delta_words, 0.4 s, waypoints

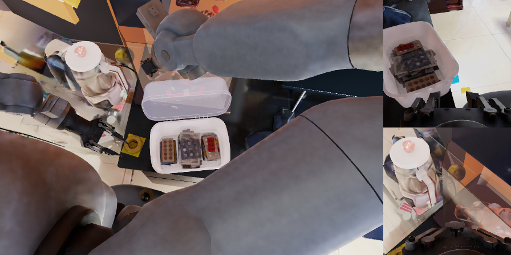R -106 579 399, -33 85 42, 77 -1 63, 0. L -208 741 215, 68 68 -26, -34 -1 -94, 40. Camera 908, 0 93 36, 100 0 0

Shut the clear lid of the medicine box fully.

R down 7 away 2 ccw 1 L right 10 down 6 near 3 tipright 2 close 1
